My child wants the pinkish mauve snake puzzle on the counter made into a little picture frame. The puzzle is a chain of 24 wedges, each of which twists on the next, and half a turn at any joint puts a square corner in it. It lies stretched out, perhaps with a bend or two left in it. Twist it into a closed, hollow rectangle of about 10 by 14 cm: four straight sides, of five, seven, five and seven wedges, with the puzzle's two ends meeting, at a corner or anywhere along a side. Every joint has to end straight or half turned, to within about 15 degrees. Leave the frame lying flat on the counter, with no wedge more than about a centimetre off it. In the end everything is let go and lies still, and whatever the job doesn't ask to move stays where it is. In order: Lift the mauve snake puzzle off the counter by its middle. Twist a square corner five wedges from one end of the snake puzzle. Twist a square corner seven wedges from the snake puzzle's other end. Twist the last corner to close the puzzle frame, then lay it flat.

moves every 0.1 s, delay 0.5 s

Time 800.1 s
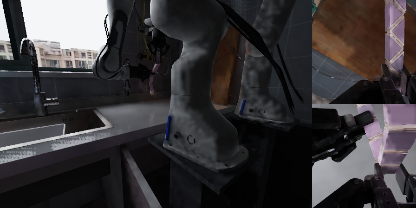C512 R502478451494599512598503518022e615383403 L496493464589499545472421554016e489401380

R497500500499494499517 L503499499
R497499499499496499510 L501502500
R496498499499496500500 L499504500
R496497498499496500500 L497504500
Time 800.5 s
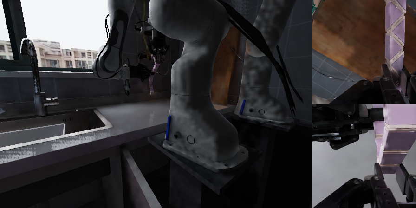C512 R502478451494599513592500538022e616383404 L496493465589500545472421554015e490401381

R496496498499497500500 L497504500
R496496498499497500500 L497504500
R496496498499497500500 L497504500
R496496498499497500500 L497504500
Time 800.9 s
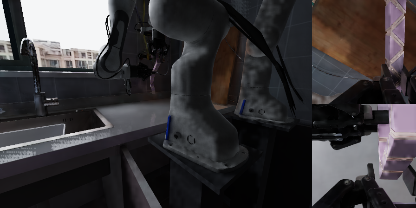C512 R502479451495599513591499542039e615383404 L498491464590498544471421554015e490401382

R496496498499497500500 L497504500
R498481496499497500500 L498504500
R501467495 L498504501
R501470499 L499503500507500506490
R502477503497499498500 L499502499516500510490
R500488509495500498500 L500500496530500517490
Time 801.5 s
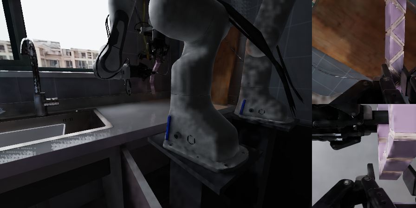C512 R502479451495599513591499542040e615383404 L497492464590498544471421554015e490401382

R496496514493501497500 L500499494540500522490
R492501517492501497500 L500498493546500525490
R489503518491501497500 L501498491549500526490
R487503519490502497500 L502497491550500527490
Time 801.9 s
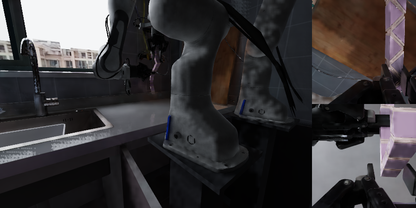C512 R500473452493599513590500544040e616383404 L497492464590498544473419551015e490401381

R486502519490502497500 L502498490551500527490
R487500518491501498500 L503498491547500525490
R488499516491501498500 L503498492543500523490
R491499511492501498500 L503499493535501519490
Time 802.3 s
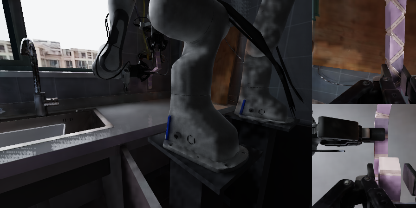C512 R499471457494599511590501543040e614383407 L497491463590498544490402515015e491400381

R493498507493500498500 L502500494528501517490
R495498503494500498500 L502501495520501513490
R497497500494500499500 L502501496515501510490
R499497498495500499500 L502502497509501507490
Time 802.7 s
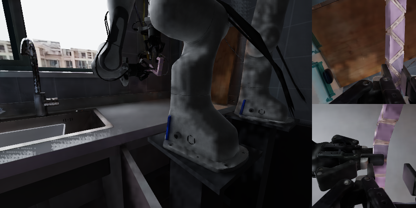C512 R496473464495600505591502541040e607384412 L497490462590498544515407466015e491399379

R500497497495500499500 L502502497505501505490
R501497496496499499500 L501503497503501504490
R502497495496499499500 L501503498502501503490
R502497495496499499500 L501503498501501503490
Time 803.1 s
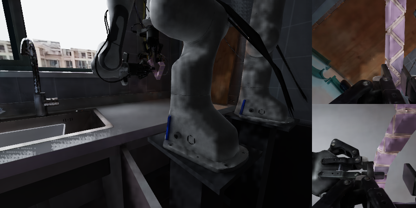C512 R493473468496600502592503540040e603385415 L497489461590498544528424441015e491398378

R502497495496500499500 L501503498501501503490
R502497495496500499500 L501503498501501503490
R502497495496500499500 L501502498501501503490
R502497495496500499500 L501502498
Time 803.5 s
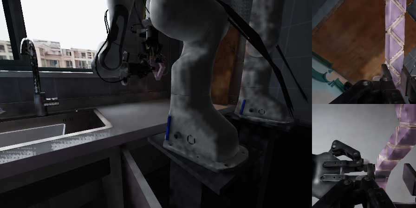C512 R493473468496600501592503539040e602385416 L497489460590498544529427438015e491398378

R502497495496500499500 L501502498
R501498496497499499500 L501503498
R501499498 L501503498
L501502498
L501502498
L501502498
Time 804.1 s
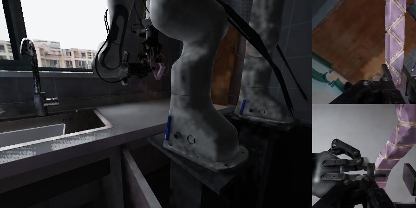C512 R493473468497600499592503539040e602385416 L497489460590498544529427438015e491398377

L501502498
L501501499
hold
hold
